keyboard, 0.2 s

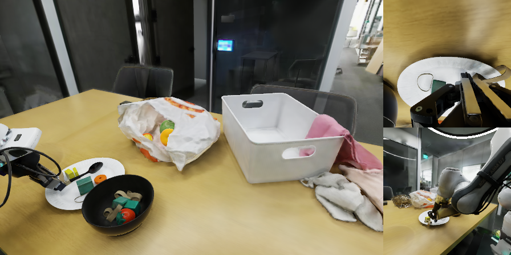R -394 428 456, 26 91 32, -78 0 63, 5. Camera 457, -1 47 88, 100 2 0

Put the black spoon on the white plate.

> x5
